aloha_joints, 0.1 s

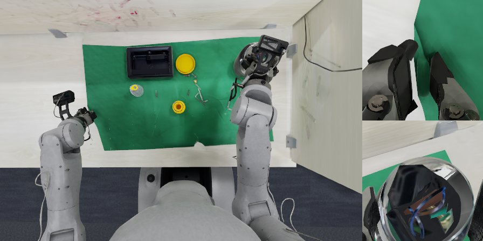R joints -83 -95 82 -111 -105 23 50, 505 -238 176, 82 -26 -50, -31 -95 0, 71. L joints 102 -69 -99 -108 65 17 -68, 312 401 15, 33 12 -94, 33 -94 0, 9. Camera 304 -3 843, -2 4 -100, 0 -100 -4
[1.781, -1.199, -1.728, -1.888, 1.127, 0.293, -1.190, 0.07, -1.453, -1.660, 1.428, -1.933, -1.828, 0.401, 0.880, 0.59]

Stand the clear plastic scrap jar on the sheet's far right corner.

[1.780, -1.199, -1.723, -1.887, 1.129, 0.292, -1.187, 0.00, -1.454, -1.660, 1.428, -1.933, -1.828, 0.401, 0.879, 0.25]
